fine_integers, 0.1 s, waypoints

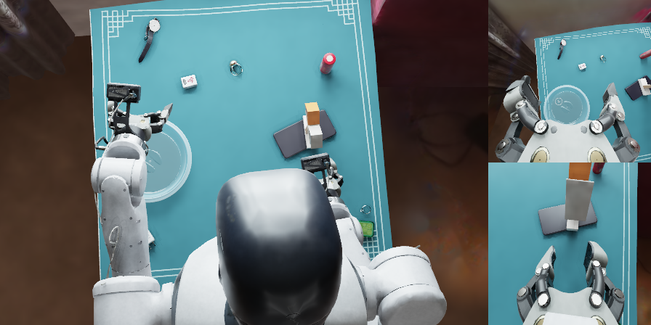R 298 -175 65, 78 6 -63, 12 -99 5, 56. L 453 239 271, 78 -13 -61, -15 -99 2, 121. Camera 81 35 1677, 15 -1 -99, -8 -100 0
29843,-17455,6522,-28220,-2085,-13528,5648,45261,23893,27085,27417,-1975,13420,12060

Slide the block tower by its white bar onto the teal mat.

30550,-17450,6036,-28061,-2070,-13621,5582,45261,23892,27085,27417,-1975,13420,12060
